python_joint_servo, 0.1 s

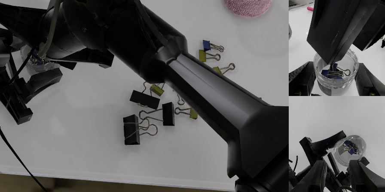R joints 46 123 -106 12 46 55, 343 124 94, 18 44 -88, -15 -87 -46, 30. L joints -1 121 -40 66 -57 -22, 353 126 28, 50 -76 -41, -83 -56 2, 50. Camera 10 1 853, 34 -3 -94, 5 -100 5
right.servo_j([0.795, 2.152, -1.853, 0.211, 0.809, 0.963])
right.gripper.move(0.030)
left.servo_j([-0.026, 2.106, -0.700, 1.159, -0.996, -0.390])
left.gripper.move(0.050)

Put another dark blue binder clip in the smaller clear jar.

right.servo_j([0.792, 2.144, -1.840, 0.207, 0.810, 0.963])
right.gripper.move(0.031)
left.gripper.move(0.044)
